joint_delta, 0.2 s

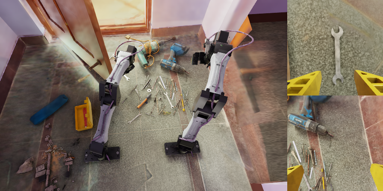R joints -23 108 117 -70 -8 -13, 420 -384 262, 48 -6 -87, -15 -99 -1, 94. L joints -21 150 145 -71 -20 -56, 538 89 75, 34 24 -91, 61 -79 2, 44. Camera -142 -7 964, 47 -3 -88, -8 -100 -1

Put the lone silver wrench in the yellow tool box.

L499498476517500499499
